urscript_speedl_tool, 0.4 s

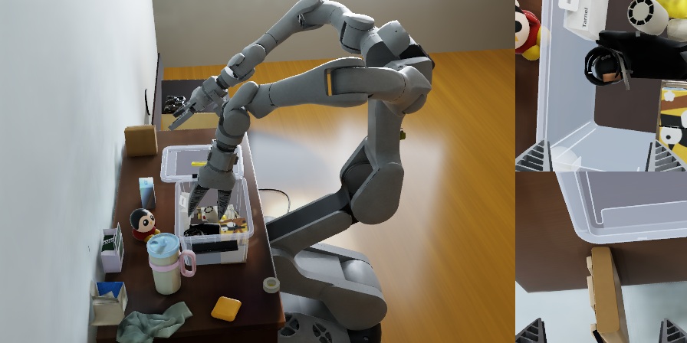R -311 1095 1938, -76 65 3, -4 -1 -100, 88. L -152 1061 1338, -28 96 1, 95 28 15, 79. Camera 1242, 0 56 83, 100 0 0

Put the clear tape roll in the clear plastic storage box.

speedl(in_tool([0.000, 0.000, 0.000, 0.00, 0.00, 0.00]), a=5) # right
rq_move(64) # right
speedl(in_tool([-0.171, 0.182, -0.064, -0.33, 0.02, -0.20]), a=5) # left
rq_move(98) # left
